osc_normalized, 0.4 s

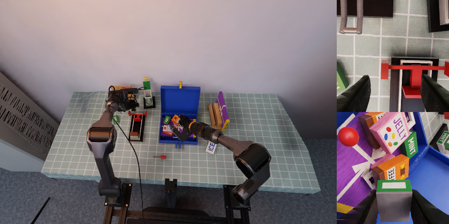R 350 -30 116, 56 36 -75, 44 63 64, 32. L 445 281 101, 24 -6 -97, 3 -100 6, 51. Camera -126 20 1053, 50 3 -86, 2 -100 -2

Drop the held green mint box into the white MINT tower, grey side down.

[0.043, 0.065, 0.073, 0.443, 0.045, -0.042, 0.46, -0.073, -0.231, 0.080, -0.364, 0.134, 0.204, -0.06]
